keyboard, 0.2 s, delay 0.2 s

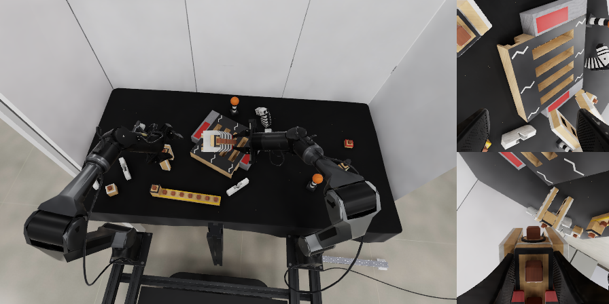R 32 737 461, -85 46 26, 1 51 -86, 31. L -172 742 448, 54 75 37, 51 -65 56, 72. Camera 922, 2 87 50, 100 -2 0

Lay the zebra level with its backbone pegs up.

R> d7 s11 k11 e9 j5 x31 L> d33 r24 s6 i9 e5 l3 x1
